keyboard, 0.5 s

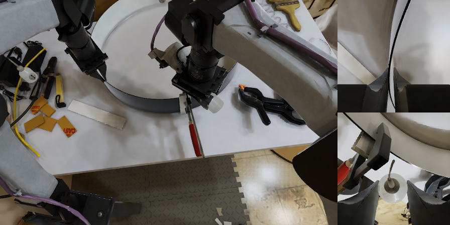R 60 457 252, -8 100 4, 55 1 83, 41. L -254 490 364, -12 98 14, 80 1 61, 6. Camera 560, -8 90 43, 100 9 0

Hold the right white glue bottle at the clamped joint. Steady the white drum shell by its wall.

R> d14 r2 i6 e6 j3 x41 L> a1 s1 z52
